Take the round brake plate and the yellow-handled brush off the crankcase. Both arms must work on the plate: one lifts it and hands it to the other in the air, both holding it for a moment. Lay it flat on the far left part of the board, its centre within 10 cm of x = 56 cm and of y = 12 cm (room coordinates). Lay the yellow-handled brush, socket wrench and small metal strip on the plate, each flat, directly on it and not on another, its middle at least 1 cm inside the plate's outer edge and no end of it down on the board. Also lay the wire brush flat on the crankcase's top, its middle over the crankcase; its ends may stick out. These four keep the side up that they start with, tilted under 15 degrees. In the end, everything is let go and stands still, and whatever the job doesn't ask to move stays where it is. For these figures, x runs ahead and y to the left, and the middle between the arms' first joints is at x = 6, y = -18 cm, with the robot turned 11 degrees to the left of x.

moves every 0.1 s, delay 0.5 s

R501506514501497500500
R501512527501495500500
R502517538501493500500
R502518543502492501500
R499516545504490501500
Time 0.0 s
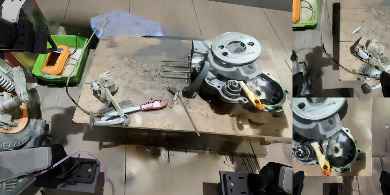C561 R597584318504590543600500492090 L422581335506589545599498489090

R497513544505489501500
R496512546506488500500
R496512547506488500500
R496509548506488500500
R497506549507488501500
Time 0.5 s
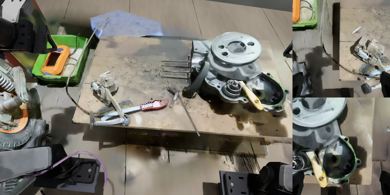C561 R600590328502591542600500495090 L422581335506589545599498489090

R497504550508488501500
R496504548508489501500
R495507547507489501500
R494508545506489501500
R494508541506490501500
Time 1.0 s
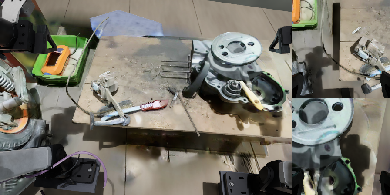C561 R601600343497591542600501505090 L422581335506589545599498489090

R494504531505492500500
R493503524505493500500
R492502520505494500500
R492503519505495501500
R493504517504495501500
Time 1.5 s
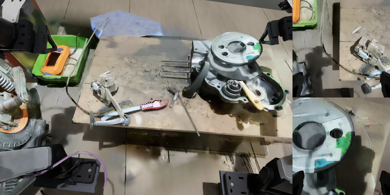C561 R602607359492589544599502515090 L422581335506589545599498489090

R493505515503496501500
R493505513502496501500
R492504512502496501500
R492504512502496501500
R492504512502496501500
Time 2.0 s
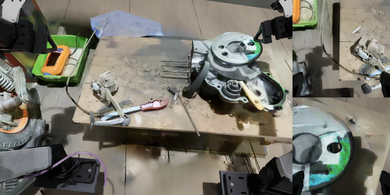C561 R602611366490588546598501519090 L422581335506589545599498489090

R493502510502496501500
R493499509502496501500
R493497507502497501500
R493496507502497501500
R493496507502497501500
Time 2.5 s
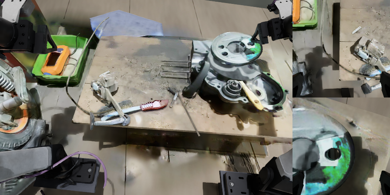C561 R602614369490588546598501520090 L422581335506589545599498489090

R493496507502497501500
R493496507502497501500
R493496507502497501500
R494497506502497501500
R496497503
R499498501
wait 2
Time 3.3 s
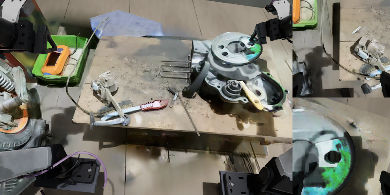C561 R601615370489588546598501521090 L422581335506589545599498489090

hold
R499509503
R498520505
R497528506
R495535505
R496532505
R497527506
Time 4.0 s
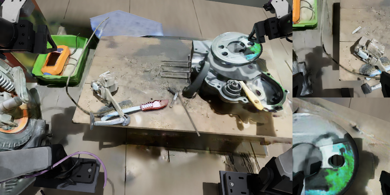C561 R600614371488587548597501523090 L422581335506589545599498489090

R498523505
R498522504
R499519501
R499515498498502501500
R500512496498502501500
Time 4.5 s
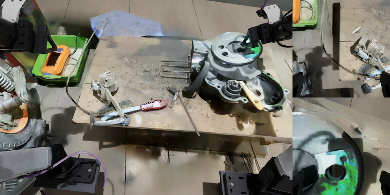C561 R599623375487587548597501524090 L422581335506589545599498489090

R499510495497502501500
R499509494497502501460
R499509494497502501460
R500509495497502501463
R502510495497503500469
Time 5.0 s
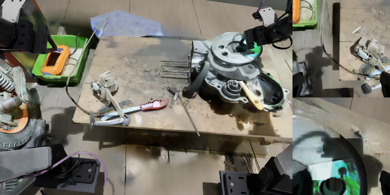C561 R599626377487586550597500525090 L422581335506589545599498489090

R502509495497503500469
R502509495497503500470
R501494494497503500490
R501479494497503500490
R501476494497503500490
